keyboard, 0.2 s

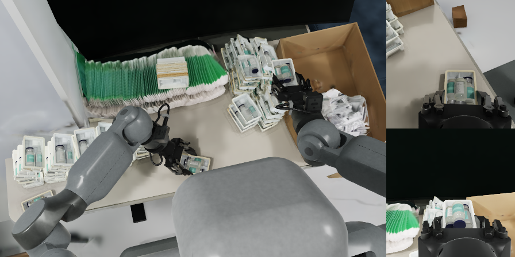R 261 1122 638, -12 50 86, 99 1 13, 60. L 3 1326 433, 59 80 -12, -21 0 -98, 60. Camera 1350, 0 92 39, 100 0 0

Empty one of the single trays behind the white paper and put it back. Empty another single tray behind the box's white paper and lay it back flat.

R> d24 f4 w17 x2 L> d1 f4 w1 e1 x3
